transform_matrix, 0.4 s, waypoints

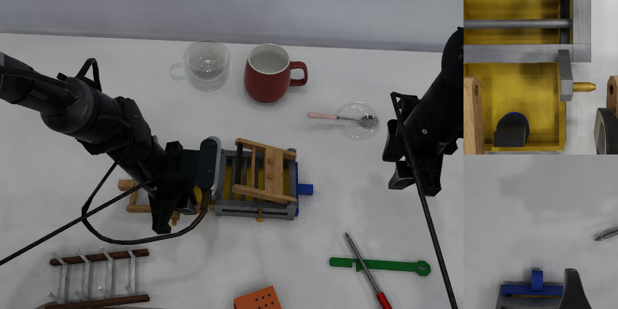R 336 -234 154, 0 10 -100, -100 -3 0, 39. L 308 67 61, -2 -34 -94, -100 1 1, 7. Camera 8 -16 694, 54 3 -84, 5 -100 0
right matrix: 0.028 -1.000 -0.002 0.336 -0.995 -0.028 0.099 -0.234 -0.099 -0.001 -0.995 0.154; gripper: 0.039
left matrix: -0.004 -1.000 -0.016 0.308 -0.940 0.009 -0.341 0.067 0.341 0.014 -0.940 0.061; gripper: 0.007

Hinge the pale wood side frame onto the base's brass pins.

right matrix: 0.028 -1.000 -0.001 0.336 -0.995 -0.028 0.098 -0.234 -0.098 -0.001 -0.995 0.154; gripper: 0.040
left matrix: 0.000 -1.000 -0.019 0.311 -0.941 0.007 -0.339 0.066 0.340 0.018 -0.940 0.062; gripper: 0.000
